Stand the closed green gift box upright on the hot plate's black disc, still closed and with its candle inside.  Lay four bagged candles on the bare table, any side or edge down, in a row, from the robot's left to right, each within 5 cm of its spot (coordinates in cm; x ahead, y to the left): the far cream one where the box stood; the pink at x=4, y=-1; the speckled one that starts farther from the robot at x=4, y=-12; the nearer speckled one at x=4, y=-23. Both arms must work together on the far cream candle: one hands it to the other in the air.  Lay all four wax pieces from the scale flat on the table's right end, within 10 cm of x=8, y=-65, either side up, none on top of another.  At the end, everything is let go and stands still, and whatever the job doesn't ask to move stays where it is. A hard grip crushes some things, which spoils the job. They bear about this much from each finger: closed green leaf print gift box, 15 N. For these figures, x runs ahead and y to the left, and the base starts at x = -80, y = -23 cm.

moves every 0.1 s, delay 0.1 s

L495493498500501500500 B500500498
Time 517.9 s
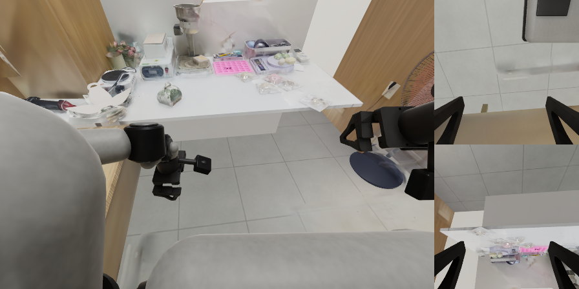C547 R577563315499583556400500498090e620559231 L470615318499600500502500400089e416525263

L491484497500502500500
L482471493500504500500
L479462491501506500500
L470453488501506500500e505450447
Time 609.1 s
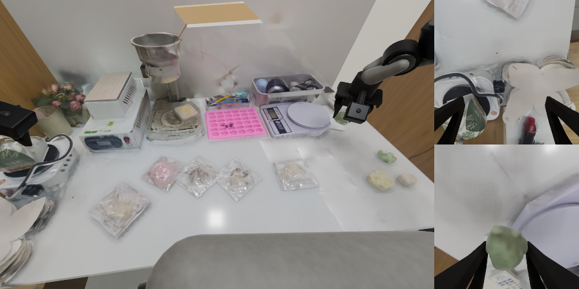C547 R598586354507599513413500549040e608510270 L405563298500600499499499400088e425502210

R539519447501503499500
R526531464
R514539482
R503535494
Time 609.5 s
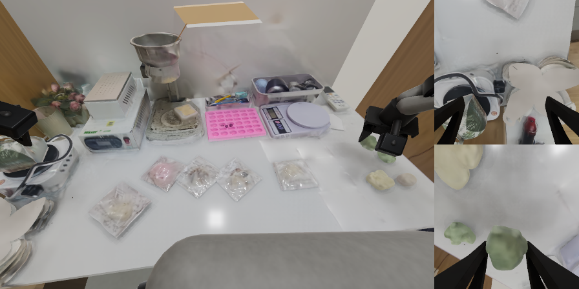C547 R610596339509599514415500552040e612508257 L405563298500600499499499400088e425502210

R499527495
R498515500
R498510502
R499506501501500500518
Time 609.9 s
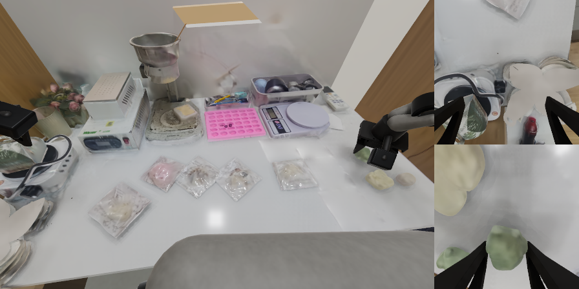C547 R610603338508599513414500552040e613510259 L405563298500600499499499400088e425502210

R499503501500500500518
R499501500500500500513
hold
hold
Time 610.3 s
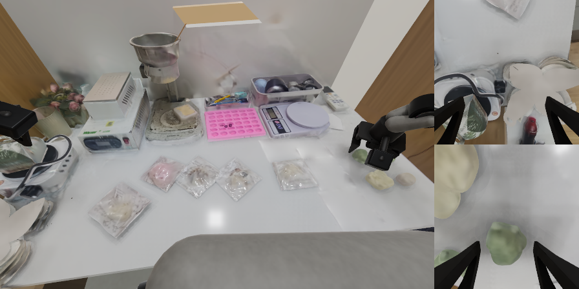C547 R610604339508599514414500552057e613510259 L405563298500600499499499400088e425502210

hold
R500495499
R500489499
R500475500
R501463500
R497450496500506500500
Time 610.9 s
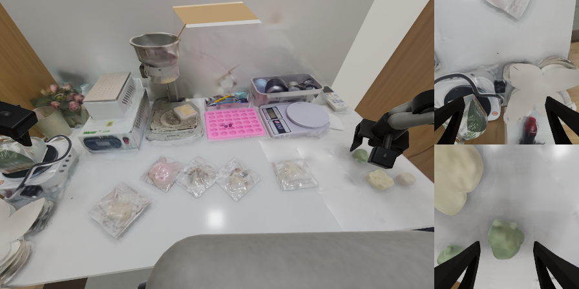C547 R609597338508599513414500551057e612508256 L405563298500600499499499400088e425502210

R491444489498511502500
R485446480496517504500
R482450473495522504500
R481460473495521504500
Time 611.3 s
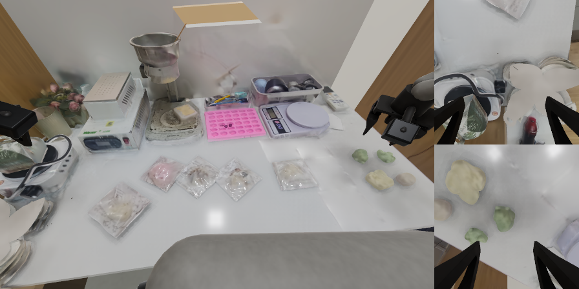C547 R603577331505600505428500569057e611502246 L405563298500600499499499400088e425502210

R484465477497518504500
R490475483498513503500
R493482486498509502500
R497492492498505501500
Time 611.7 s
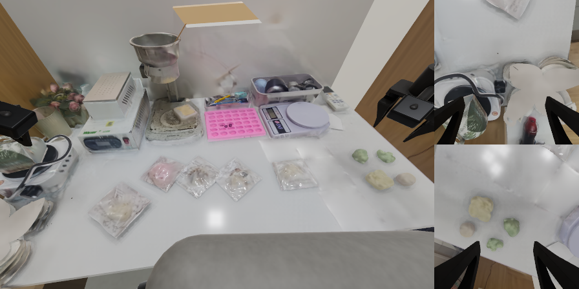C547 R597566324501600501443499582057e610500237 L405563298500600499499499400088e425502210

R499497496
hold
hold
hold
hold
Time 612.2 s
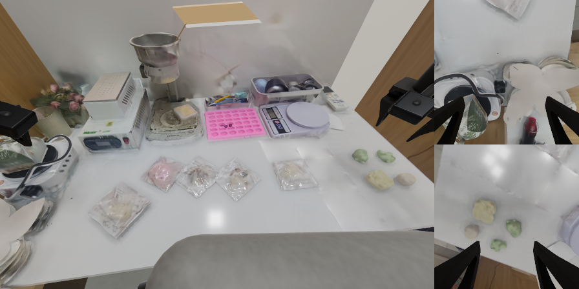C547 R597566323500600500443500582057e610500236 L405563298500600499499499400088e425502210

hold
hold
hold
hold
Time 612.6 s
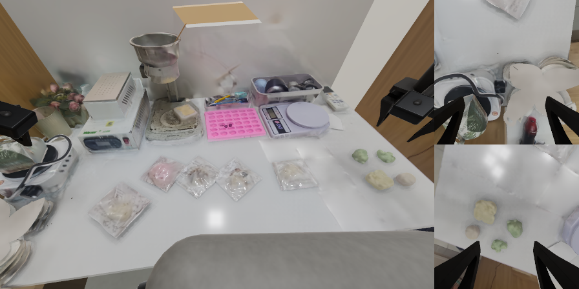C547 R597566323500600500444500583057e610500236 L405563298500600499499499400088e425502210

hold
hold
hold
hold
